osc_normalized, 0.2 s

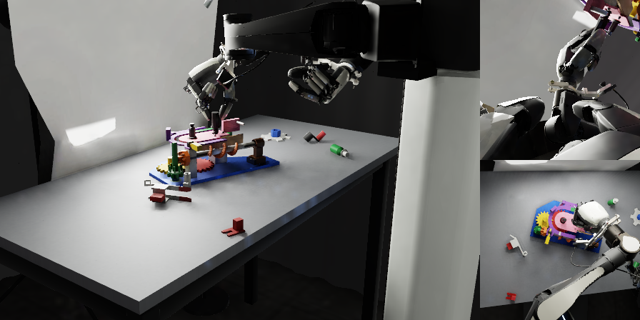R 381 -181 232, 75 66 7, -58 71 -40, 29, tips -12 -99 80, -12 -44 85, -23 -74 14, -41 -74 7, -58 -73 -5. L 505 -4 139, -11 -6 -99, 84 53 -13, 18, tips 14 -93 77, 13 -49 77, 18 -72 14, 35 -73 4, 53 -71 -3. Camera -527 1046 492, 64 -71 -31, -74 -67 0

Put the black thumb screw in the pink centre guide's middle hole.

[0.000, 0.000, 0.000, 0.000, 0.000, 0.000, 0.27, 0.000, 0.000, 0.000, 0.000, 0.000, 0.000, 0.000, 0.000, 0.000, 0.000, 0.000, 0.000, 0.000, 0.000, 0.000, 0.004, -0.001, -0.030, 0.000, 0.000, 0.000, 1.00, 0.000, 0.000, 0.000, 0.000, 0.000, 0.000, 0.000, 0.000, 0.000, 0.000, 0.000, 0.000, 0.000, 0.000, 0.000]
